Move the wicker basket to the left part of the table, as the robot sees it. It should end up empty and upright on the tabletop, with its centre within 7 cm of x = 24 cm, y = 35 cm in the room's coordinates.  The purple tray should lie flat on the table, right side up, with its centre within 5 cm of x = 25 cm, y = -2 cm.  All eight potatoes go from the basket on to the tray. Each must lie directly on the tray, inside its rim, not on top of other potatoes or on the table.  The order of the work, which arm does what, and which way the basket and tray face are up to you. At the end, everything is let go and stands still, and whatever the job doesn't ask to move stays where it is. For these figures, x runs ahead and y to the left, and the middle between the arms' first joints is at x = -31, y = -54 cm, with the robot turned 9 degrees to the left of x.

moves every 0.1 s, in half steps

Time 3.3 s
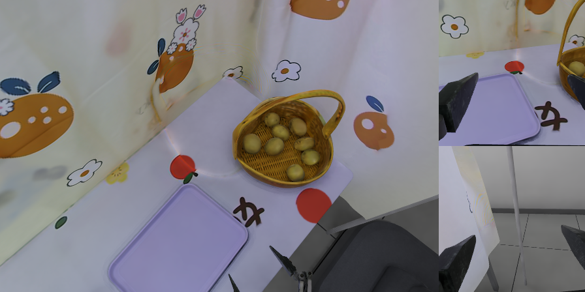C566 R624643379415528545547501588089e744652279 L509642258448527581585501553088e613651143

L494512511494498496500
L489524525489494494500
L485532540481492491500e407474478
L485540549476490487500e353412441
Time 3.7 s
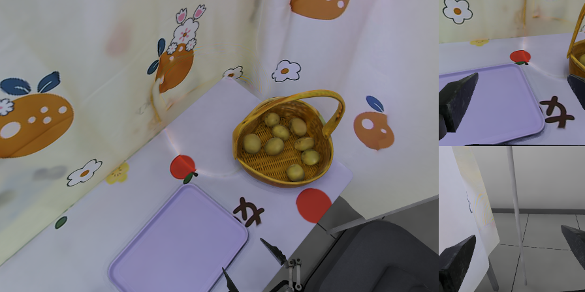C566 R624643379415528545547501588089e744652279 L505647262445538574581501559088e600647141

L489548549469490485486
L494556545467490484486
L495552542467490486478e323390521
L490552537469490485485
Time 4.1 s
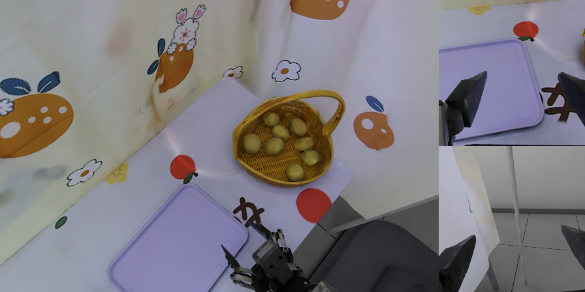C566 R624643379415528545547501588089e744652279 L504658271445560559576505565069e565626139

L490550535469488485479
L490546537469488485485e376462595
L490546537467488486479e385460609
L488552536465486485486e393468623
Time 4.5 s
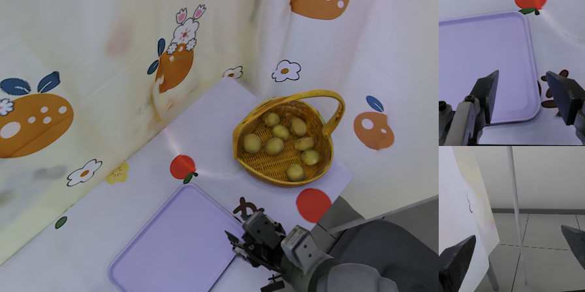C566 R624643379415528545547501588089e744652279 L504668277449576541571509570046e543620156

L486558537462484484479e406482637
L486554537465484485485e426492632
L485528524480492494490
L485526511485492496495
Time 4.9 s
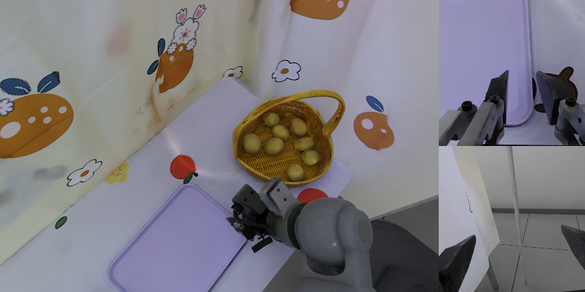C566 R624643379415528545547501588089e744652279 L503677282454586521566517573028e531618177

L493532510486492493500
L498534514488494492500e477480550
L493526508489494494500e478466539
L488512503493496499500
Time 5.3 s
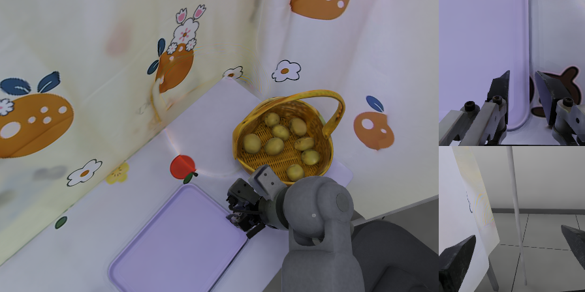C566 R624643379415528545547501588089e744652279 L503683285458590513564520574027e527616185

L493512503495496498500
L496516500495496498500
L497516503495498498500e488468521
L498516501495498498500e485458520
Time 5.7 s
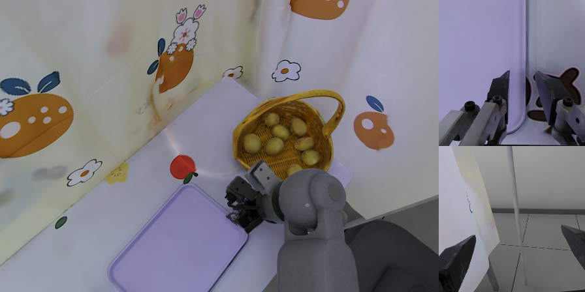C566 R624643379415528545547501588089e744652279 L503686285459591509563521575027e526614189

L493512499493496499500
L496512500495496498500
L496506502
L497502497e495480504
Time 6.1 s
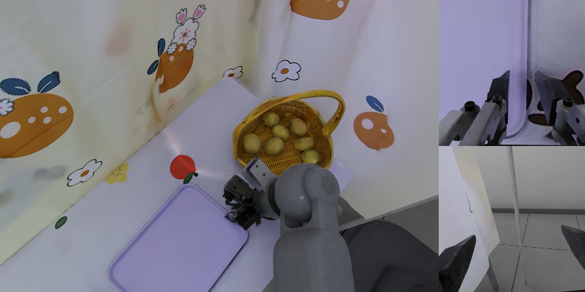C566 R624643379415528545547501588089e744652279 L502687286460591506562522575027e525611191

Le495480502
L497498497
L497500499
L499502498
hold
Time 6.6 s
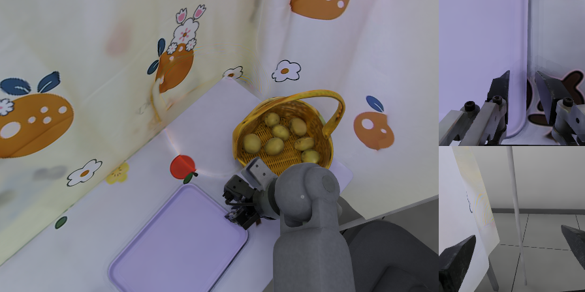C566 R624643379415528545547501588089e744652279 L502687285460591506562523575027e524609192

hold
hold
hold
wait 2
L499506498
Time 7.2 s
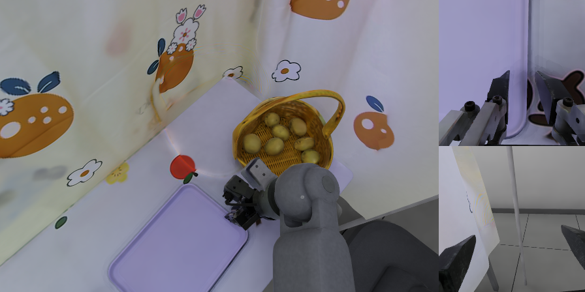C566 R624643379415528545547501588089e744652279 L502688285460591506562523575027e524609192

L500510496
L500510496e495474502
L501512497e492466506
L497510497
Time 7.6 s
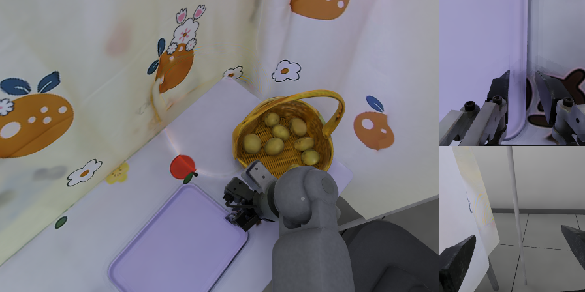C566 R624643379415528545547501588089e744652279 L502690285460591506562522575027e523605192

L497508499
L500508500
L500510500e494466511
L502512499e492458512
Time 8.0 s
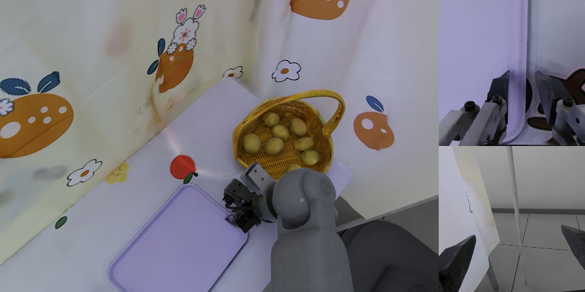C566 R624643379415528545547501588089e744652279 L502691285460591506562522576027e523602193

L497504497
L499508498
L501510502e497476512
L500500500
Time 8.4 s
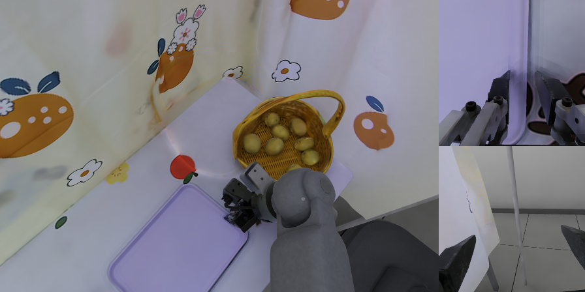C566 R624643379415528545547501588089e744652279 L501692285459591506562522576026e522598194

L500500500500500500500
hold
hold
L502502499500500500474
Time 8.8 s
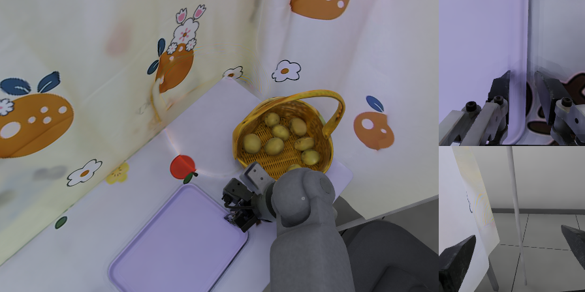C566 R624643379415528545547501588089e744652279 L502692285460591506561522576021e522597194

L502502499500500500474e501514497
L502502499500500500483e501514497
L503502501500500500493
L503500501500500500492
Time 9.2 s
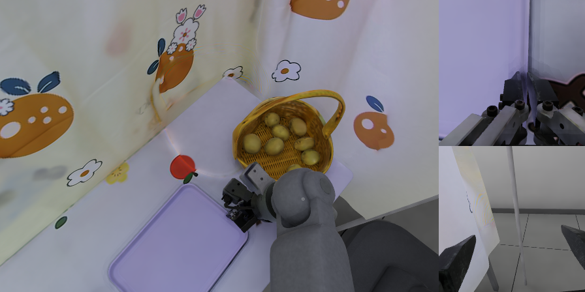C566 R624643379415528545547501588089e744652279 L501692285459591506561522576008e522598194

L502500499500500500492
hold
hold
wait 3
L500492500497502499492
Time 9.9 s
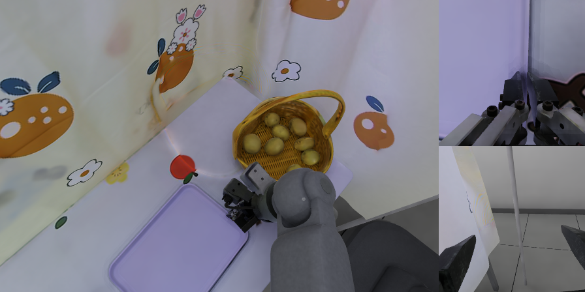C566 R624643379415528545547501588089e744652279 L502692285459591506561522576008e522598194

L500484500
L488482512
L476482524e494462527
L461486540e494458545
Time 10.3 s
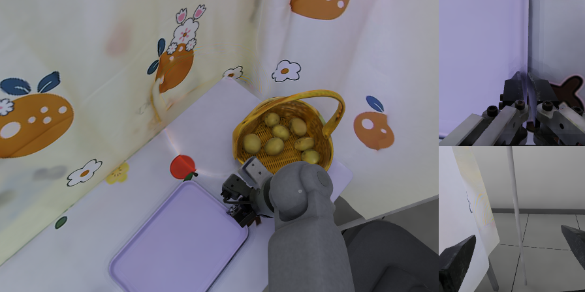C566 R624643379415528545547501588089e744652279 L501690288461592506563522575008e522595198

L446488546
L444494545
L445496544
L457498537e500482544
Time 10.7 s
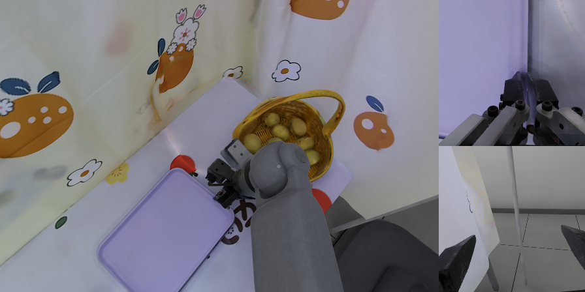C566 R624643379415528545547501588089e744652279 L492690297461592506563522575008e521592206

L467500528e501478537
L477504513
L486506504
L492504501500500500519
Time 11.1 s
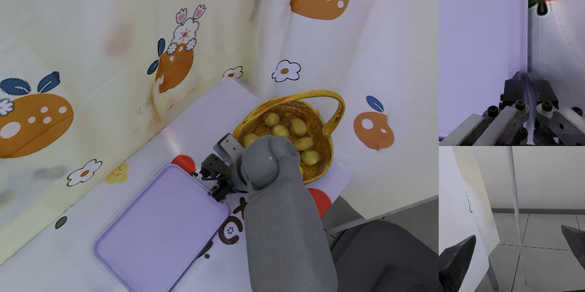C566 R624643379415528545547501588089e744652279 L489691300460592506562522575008e521590210

L496500500500500500519e501488506
L494498501498500501516e501488506
L494494501499500503506
L495496502
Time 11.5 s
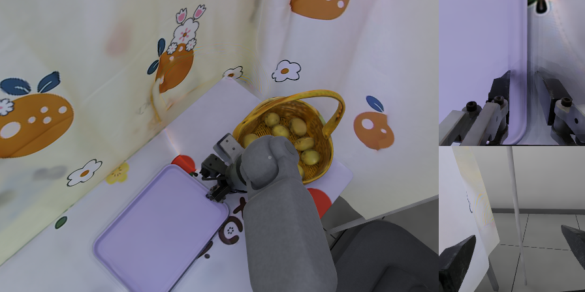C566 R624643379415528545547501588089e744652279 L489691300461592505563523575025e521589211

L494496501
L496496500
hold
L498482501
L498468501
L499452503
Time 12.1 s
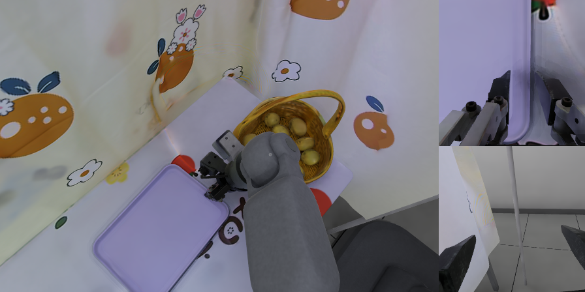C566 R624643379415528545547501588089e744652279 L489687299460592505562523575025e521587211

L501446502e502458495
L501466502e503466497
L498488501
L504504498
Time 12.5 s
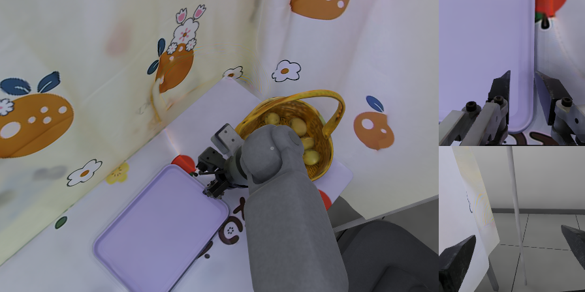C566 R624643379415528545547501588089e744652279 L488681299460591505562523575025e522582210

L504502500
L505502502
L503502501
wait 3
L517482508506498499500
L531462515512496501500
L553444524520492504507
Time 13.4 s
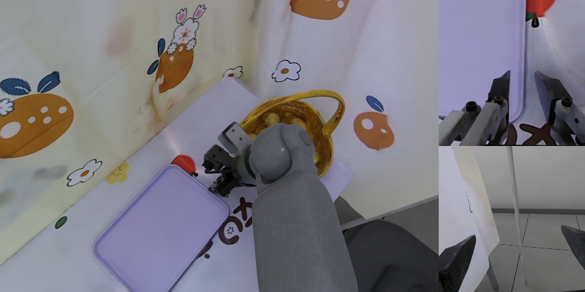C566 R624643379415528545547501588089e744652279 L493677301459591509560519578026e522581208

L569440530525490506507
L575456534525492506520
L571470536524492505517
L561480532520492504512
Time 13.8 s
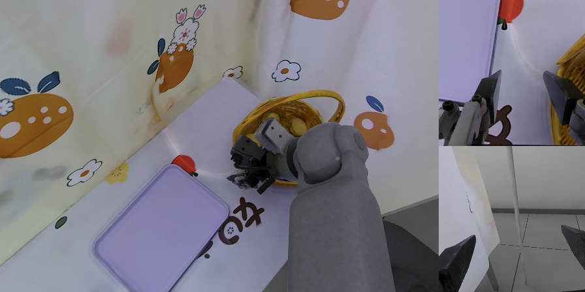C566 R624643379415528545547501588089e744652279 L505669308454586521552507585045e522581207

L559490537519492503518
L560500545521492504515
L555502543520494504511
L552514542517494503515
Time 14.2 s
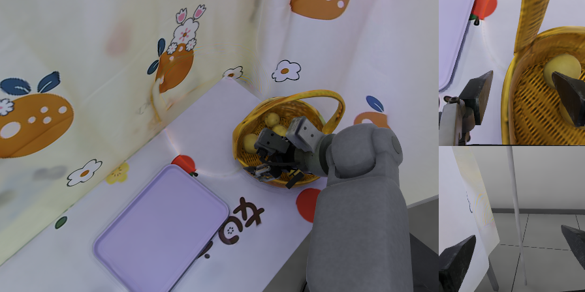C566 R624643379415528545547501588089e744652279 L516668317449581531547496588062e522583212

L543520542517494503513
L538524536513494501509
L528518523509496500500e505496535
L515518519505498502500e506490532
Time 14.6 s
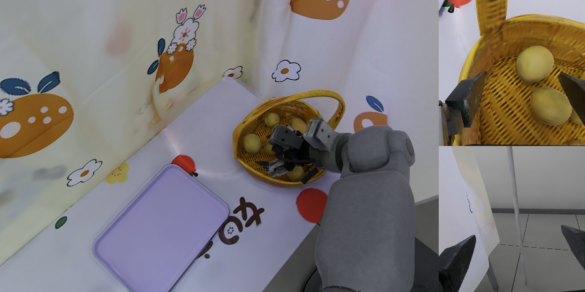C566 R624643379415528545547501588089e744652279 L523672324448577536544488589073e522586220

L506516517503498503500
L502516514
L502514510503498501500
L502512510
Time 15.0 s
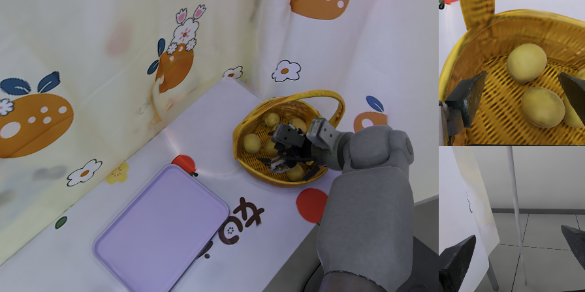C566 R624643379415528545547501588089e744652279 L524674327446576537543487589073e523586224

L502514510e505490520
L500512511502498499500e505486520
L497508508
L498506505503498501500
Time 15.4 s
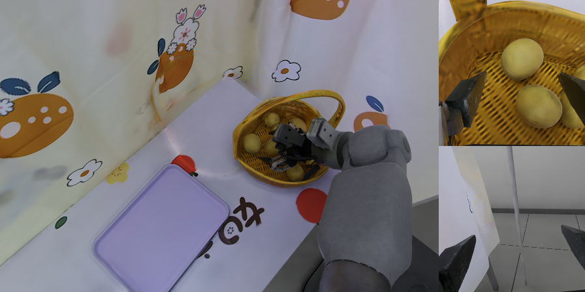C566 R624643379415528545547501588089e744652279 L525677329446575538543485589073e524585227

L497502503
hold
hold
hold
L486516508499500503500
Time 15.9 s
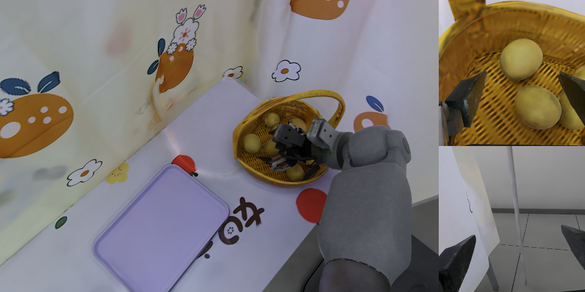C566 R624643379415528545547501588089e744652279 L525677330446575538543485589073e524586227

L477532517
L471544518496500502500
L466544517
L470536516
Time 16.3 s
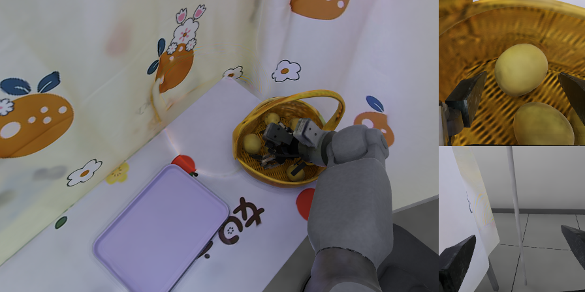C566 R624643379415528545547501588089e744652279 L520685334445575538543486589073e525589230

L476528511
L487514506499500503466
L492506501499500503466
L498502501498500501474
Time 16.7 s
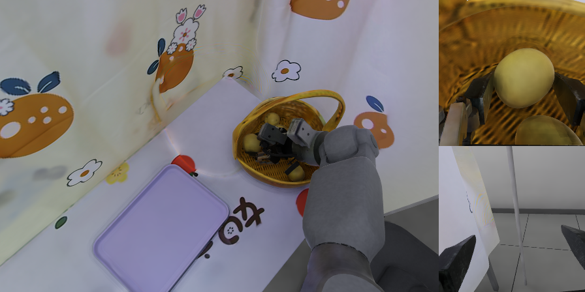C566 R624643379415528545547501588089e744652279 L518687335445574538544487589056e525591231

L497502499500498500484
L502482490500498500484
L508460479500500500484
L511432462
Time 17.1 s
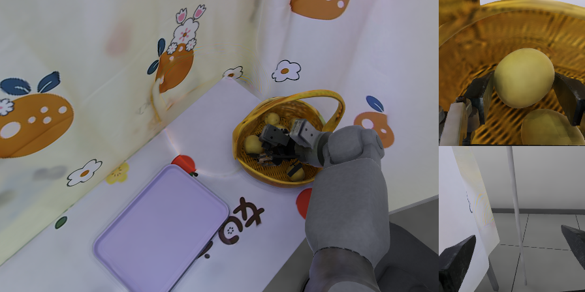C566 R624643379415528545547501588089e744652279 L518683331444575537543488590056e524588228

L514414452
L503412439
L493416431e489464408
L476438432e493476407
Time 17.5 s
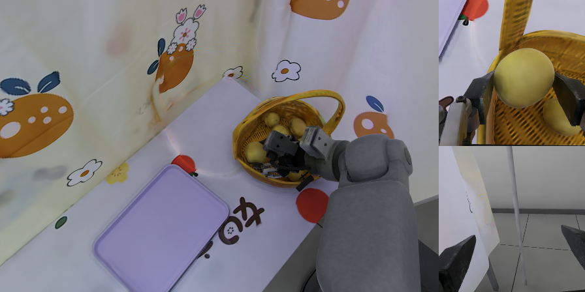C566 R624643379415528545547501588089e744652279 L517668318445575537543488590056e522580213

L470458443
L469470450
L458482451
L451490454
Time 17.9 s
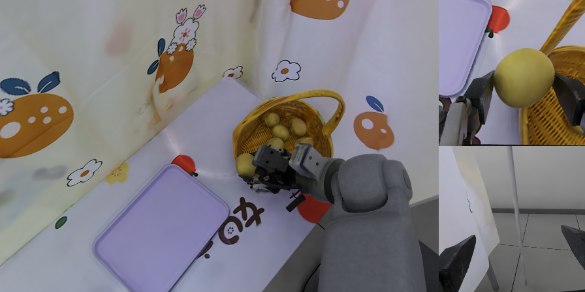C566 R624643379415528545547501588089e744652279 L510663308445575537544488589056e522578198

L443494451
L440500455
L438506460
L434508460e510526445
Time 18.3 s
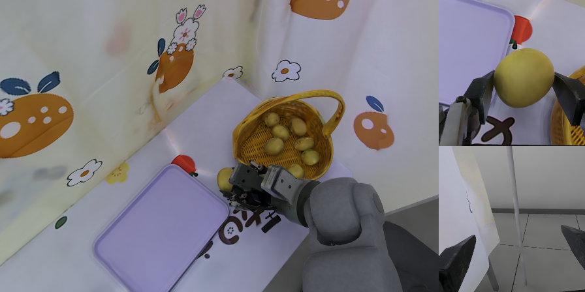C566 R624643379415528545547501588089e744652279 L498663300445575538544488589056e524579186

L456502476e507522466
L457508478
L448512477
L428518462
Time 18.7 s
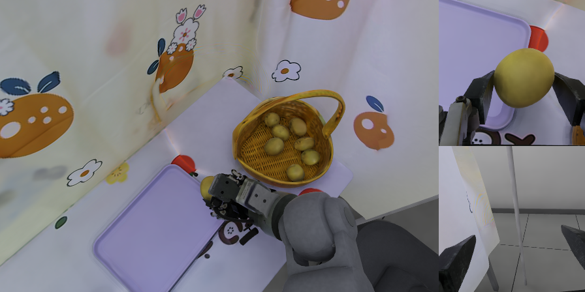C566 R624643379415528545547501588089e744652279 L489665295445574538544487589056e526582180

L455512474
L457514478
L446518478
L426522463e507524477
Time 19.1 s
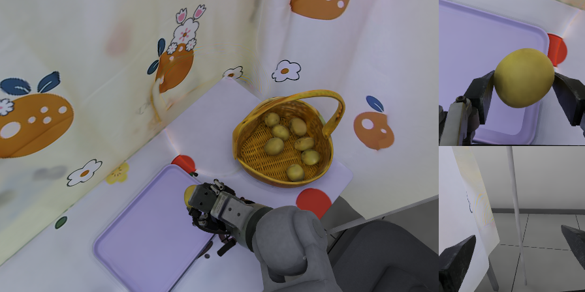C566 R624643379415528545547501588089e744652279 L479669291445574538545487589056e527584176

L452514476e504522485
L454514481
L445516481
L429522469
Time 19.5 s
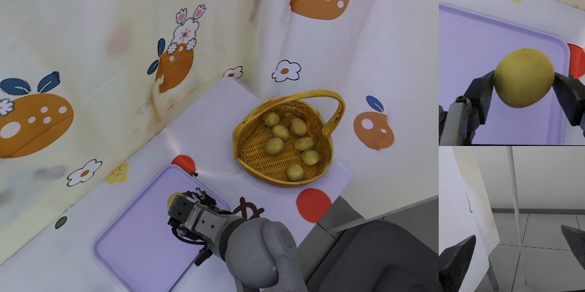C566 R624643379415528545547501588089e744652279 L469672287445574538545487589056e527587174

L452516476
L454516477
L444520477
L429526469
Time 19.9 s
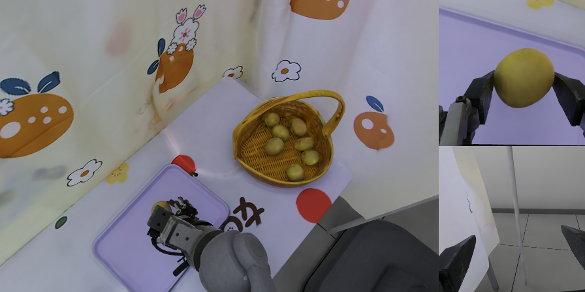C566 R624643379415528545547501588089e744652279 L459676283445574538544487589056e527588173

L453516478e499518498
L455514479e500520500
L446518478
L428524467
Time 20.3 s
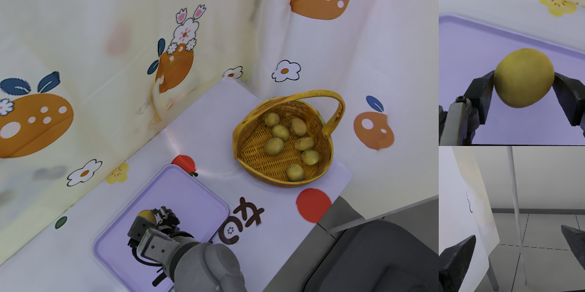C566 R624643379415528545547501588089e744652279 L449680279445574538544487589056e527591174

L453516478
L455516479
L448522477
L445520470
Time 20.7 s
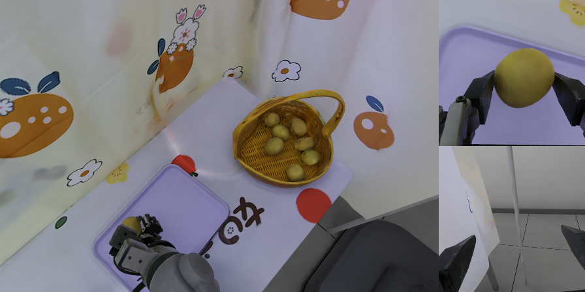C566 R624643379415528545547501588089e744652279 L440684275445574538544487589056e526592176

L454518470e498518505
L462518480e499520507
L474518486
L482514489
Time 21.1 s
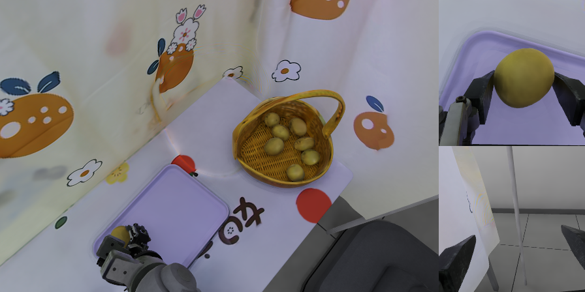C566 R624643379415528545547501588089e744652279 L434688271445574537543487589056e526595177

L491506495500498500514
L497504497500498500514
L499502498500500500512
L499500498500500500505
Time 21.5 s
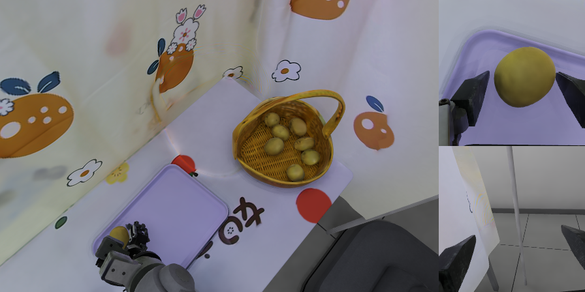C566 R624643379415528545547501588089e744652279 L433688271445574537543487589068e526595177

L502484495
L505470491
L508448490
L512436488
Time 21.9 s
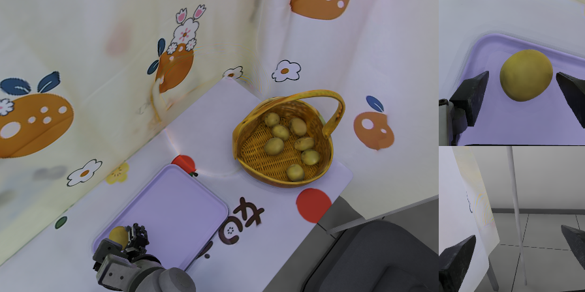C566 R624643379415528545547501588089e744652279 L434682268445575537543488590069e527593174

L507456497
L503482503
L503500503
hold
